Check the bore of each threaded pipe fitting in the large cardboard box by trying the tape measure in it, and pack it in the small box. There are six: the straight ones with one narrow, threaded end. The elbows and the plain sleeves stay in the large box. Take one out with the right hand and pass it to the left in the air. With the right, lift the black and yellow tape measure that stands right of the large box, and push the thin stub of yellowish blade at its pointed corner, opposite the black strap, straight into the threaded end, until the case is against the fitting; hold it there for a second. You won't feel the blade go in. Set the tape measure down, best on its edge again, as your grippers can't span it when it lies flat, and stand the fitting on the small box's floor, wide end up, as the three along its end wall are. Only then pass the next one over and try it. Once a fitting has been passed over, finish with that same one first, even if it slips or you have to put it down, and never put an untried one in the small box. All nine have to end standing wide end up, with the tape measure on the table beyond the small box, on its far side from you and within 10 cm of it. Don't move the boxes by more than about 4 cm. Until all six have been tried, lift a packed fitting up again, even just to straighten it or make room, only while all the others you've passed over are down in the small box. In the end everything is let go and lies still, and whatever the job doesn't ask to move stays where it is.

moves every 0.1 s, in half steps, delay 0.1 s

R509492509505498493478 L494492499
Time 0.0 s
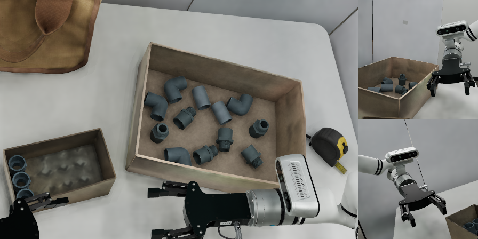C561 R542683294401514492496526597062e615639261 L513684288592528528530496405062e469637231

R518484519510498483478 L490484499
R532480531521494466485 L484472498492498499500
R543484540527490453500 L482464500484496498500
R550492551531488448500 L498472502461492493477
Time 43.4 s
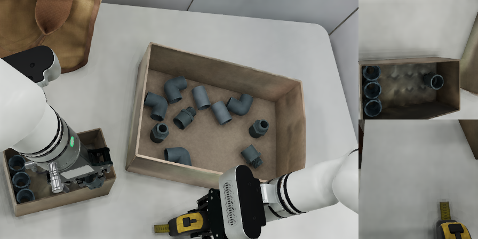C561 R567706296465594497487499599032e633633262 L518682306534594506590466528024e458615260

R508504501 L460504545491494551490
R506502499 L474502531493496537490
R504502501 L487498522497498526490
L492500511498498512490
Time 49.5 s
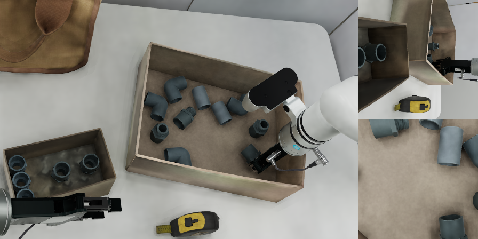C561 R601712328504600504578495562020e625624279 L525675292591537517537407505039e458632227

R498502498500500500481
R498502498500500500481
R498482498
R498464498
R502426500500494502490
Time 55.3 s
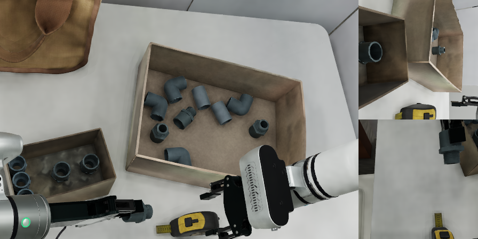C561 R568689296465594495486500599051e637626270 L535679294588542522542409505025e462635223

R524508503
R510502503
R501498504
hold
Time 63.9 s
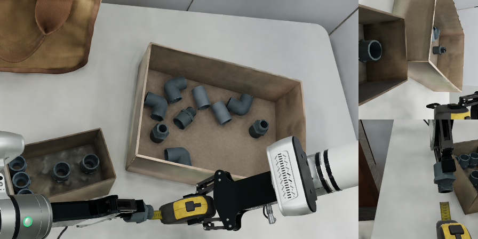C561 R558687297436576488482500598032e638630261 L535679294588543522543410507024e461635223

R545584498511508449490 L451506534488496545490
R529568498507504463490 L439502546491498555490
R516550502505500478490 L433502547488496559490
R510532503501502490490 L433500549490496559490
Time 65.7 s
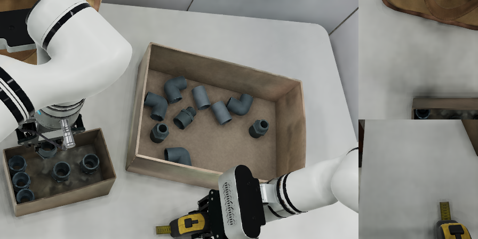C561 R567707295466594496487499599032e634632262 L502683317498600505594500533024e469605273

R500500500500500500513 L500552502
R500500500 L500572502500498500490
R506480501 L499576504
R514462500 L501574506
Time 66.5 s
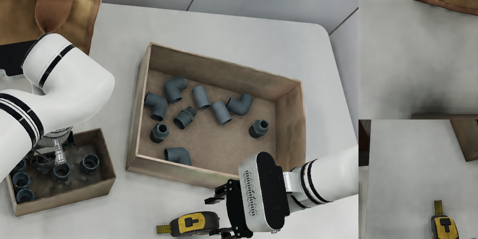C561 R571692297469595497486499599044e636627268 L501706319498600505594501534024e476612271

R526422550514484474500 L504508503502500498514
R532442565514484470500 L500502502500500500510
R541470584513484463500 L498502502500500500508
R544492595514482459500
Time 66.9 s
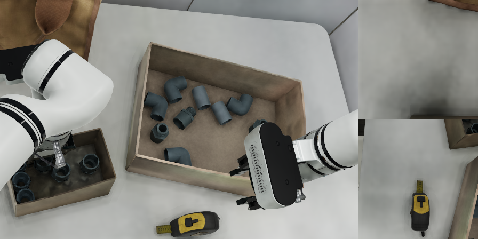C561 R577678307489599503475495597040e630616283 L501708319498600505594500534033e476613270

R547500603514482459500 L502490502
R545500603514482459500 L500480500
R541500600511484461500 L496450499
R536500594509482463500 L494424499
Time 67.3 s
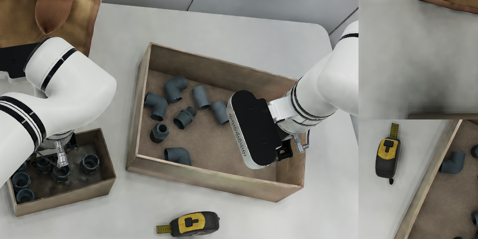C561 R588679328517598511462496592040e618606293 L502705318498600505594500533033e475612271

R523498568508488473500 L498410498503498494500
R512498544506492483500 L503408494504500488500
R505502521501494492500 L509436479506502471506
R501500508 L514462470510504457506e421538429
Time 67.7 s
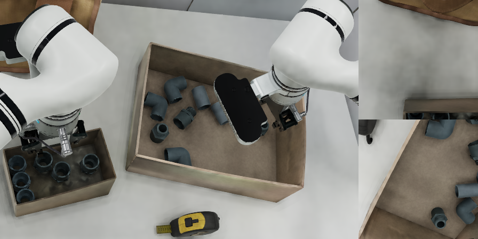C561 R593679340533593517455500589040e609601296 L505687317507599507595491531034e467609269

L514486459511502449500e425558401
L520494456511502447500
L524496455509502445500
L526492457512502443500
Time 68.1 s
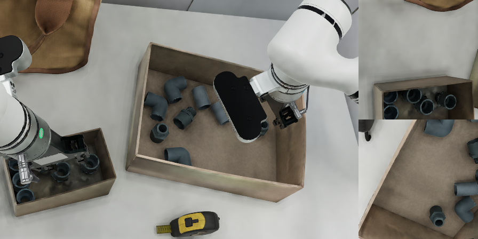C561 R593679341533593517454500589040e608601296 L510683311538591513588460525039e454617254

L528492457512500443500
L532492456510500443500
L534490458512500441500
L534488458512500441500
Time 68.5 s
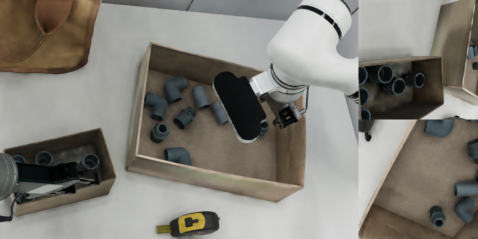C561 R593679340533593517454500589040e608601296 L517680301575563520562423513039e453627233

L534488458510500443500
L535486462511500445500
L528486473508500459500
L521488483504502472500
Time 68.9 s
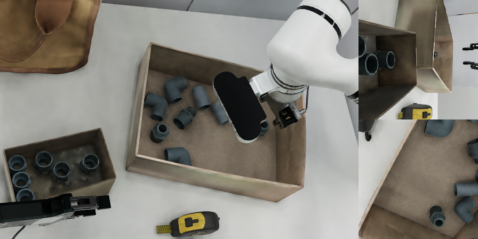C561 R593679340533593517454500589040e608601296 L523678293593529523529404505039e459633228

L510490497504502488500
L504498501
hold
hold
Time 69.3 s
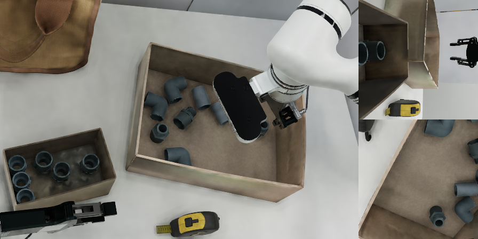C561 R593679340533593517454500589040e608601296 L525677292595521523521402503039e461634230

hold
R504516501
R510530503
R523560509
R530580514
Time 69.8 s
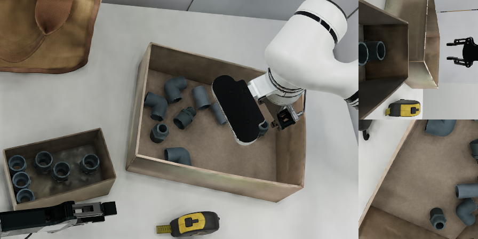C561 R594683341533593517454500589040e608603295 L525677292595521523521402503039e461634230

R533590512
R529588512
R523572509
R515556506
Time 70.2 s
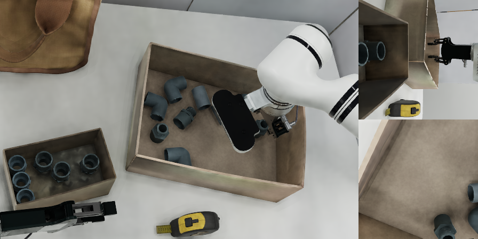C561 R600700345533593517454500589040e607609293 L525677292595521523521402503039e461634230

R508534503
R504520501
R502508500500500500460
R502502500500500500460
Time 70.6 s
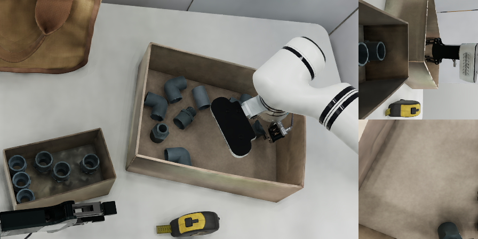C561 R602706345533593517454500589040e604612291 L525677292595521523521402503039e461634230

R500500500502500500473
R502500500502500500481
R504500501500500500481
R506500501500500500481
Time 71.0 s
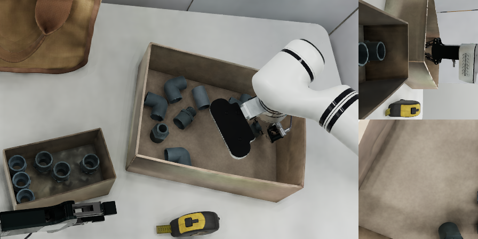C561 R601707345532593518453499588019e605612291 L525677292595521523521402503039e461634230

R500482498
R496464497500502502490
R490432497500500518490
R485408494500498532490
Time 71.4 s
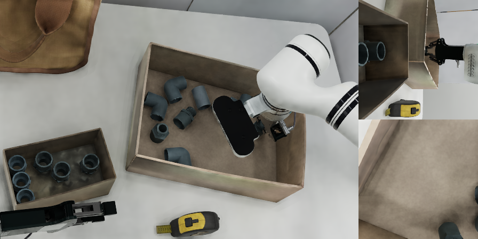C561 R600702344529594517453499588019e610610291 L525677292595521523521402503039e461634230

R491406489498500546490
R484414482496498556490
R463442461496498558490
R445466442498500558490e580540434
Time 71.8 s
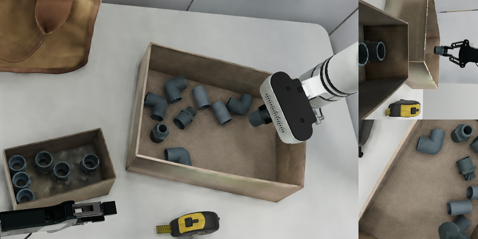C561 R593684341494599516454483587019e631607288 L525677292595521523521402503039e461634230

R425482427496498560490e561562419
R420492423496496560490
R408494419495496564490
R410494419495498564490
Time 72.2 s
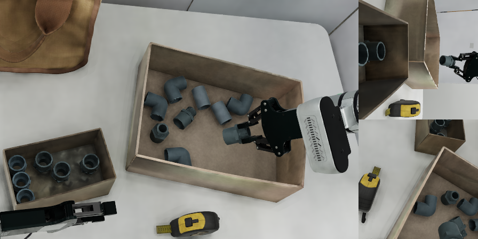C561 R577680327453587513462466586019e643618272 L525677292595521523521402503039e461634230

R408498421495498564490
R405500423495498564490
R407502423493500564490
R407502423493500566490
